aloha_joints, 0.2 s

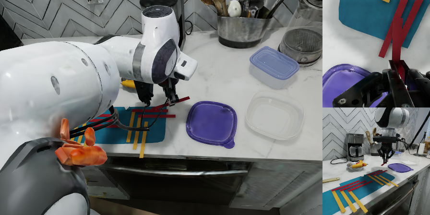R joints -16 -12 12 -137 3 126 52, 467 -26 72, -1 0 -100, 85 53 -1, 11. Camera 27 -191 702, 53 25 -81, 26 -96 -12
[-0.274, -0.205, 0.210, -2.395, 0.057, 2.206, 0.909, 0.13]

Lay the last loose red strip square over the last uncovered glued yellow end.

[-0.287, -0.350, 0.247, -2.604, 0.110, 2.273, 1.246, 0.00]
